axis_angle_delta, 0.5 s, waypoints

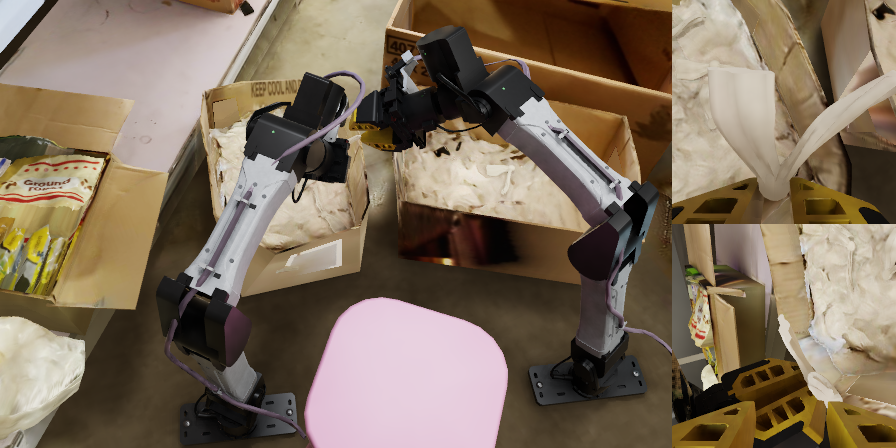R 339 62 345, 17 83 -54, -8 -53 -84, 31. L 317 118 296, 47 -28 -84, -36 -93 10, 11. Camera -310 177 1145, 51 -6 -86, -11 -99 0

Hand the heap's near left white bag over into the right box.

right position: 0.3 1.3 -2.3; rotation: -0.61 0.76 -0.23 2.4; gripper: 3.2
left position: 0.0 0.0 0.1; rotation: 0.03 -0.12 0.99 0.2; gripper: 0.7
